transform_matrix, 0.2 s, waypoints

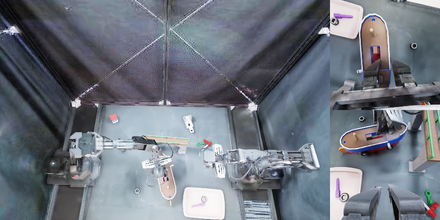R 0 -203 204, 0 57 -82, 100 0 0, 9. L -30 25 76, -50 -13 -86, -26 97 1, 28. Camera -222 6 1251, 44 0 -90, 2 -100 1
right matrix: 0.001 1.000 0.005 0.000 0.819 -0.003 0.573 -0.203 0.573 0.003 -0.819 0.204; gripper: 0.009
left matrix: -0.829 -0.256 -0.497 -0.030 -0.223 0.967 -0.126 0.025 0.512 0.006 -0.859 0.076; gripper: 0.028

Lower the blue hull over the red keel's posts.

right matrix: 0.001 1.000 0.005 0.000 0.820 -0.004 0.572 -0.203 0.572 0.004 -0.820 0.203
left matrix: -0.825 -0.265 -0.500 -0.029 -0.232 0.964 -0.128 0.027 0.516 0.010 -0.857 0.066; gripper: 0.000
